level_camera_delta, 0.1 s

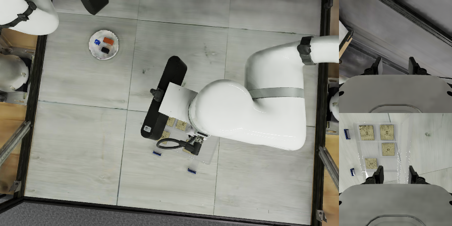R 73 575 27, 1 100 0, 36 0 93, 47. L -61 366 393, 90 -1 43, -22 -87 45, 52. Camera 708, 0 100 7, 100 0 0

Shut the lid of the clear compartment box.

R483505455500499500501 L500500500500500500500
